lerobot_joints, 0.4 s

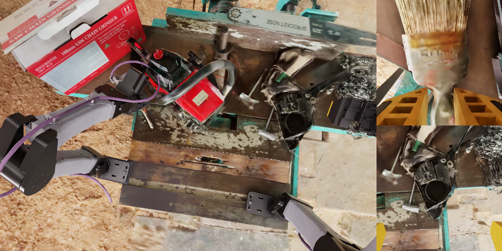R joints -12 76 97 -84 -7 -12, 271 -349 306, 46 3 -89, 3 -100 -2, 93. L joints -20 84 37 -27 -9 -56, 260 243 17, 31 5 -95, 59 -79 15, 19. Camera 54 7 808, 19 4 -98, 22 -98 0
{"right_j1.pos": -12.3, "right_j2.pos": 76.3, "right_j3.pos": 97.0, "right_j4.pos": -83.8, "right_j5.pos": -6.9, "right_j6.pos": -11.9, "right_grip.pos": 100, "left_j1.pos": -19.9, "left_j2.pos": 83.5, "left_j3.pos": 36.9, "left_j4.pos": -27.1, "left_j5.pos": -8.9, "left_j6.pos": -56.4, "left_grip.pos": 21}

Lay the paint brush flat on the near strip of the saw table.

{"right_j1.pos": -12.3, "right_j2.pos": 76.3, "right_j3.pos": 97.0, "right_j4.pos": -83.8, "right_j5.pos": -6.9, "right_j6.pos": -11.9, "right_grip.pos": 100, "left_j1.pos": -20.8, "left_j2.pos": 64.9, "left_j3.pos": 37.2, "left_j4.pos": -50.4, "left_j5.pos": -9.9, "left_j6.pos": -59.6, "left_grip.pos": 0}
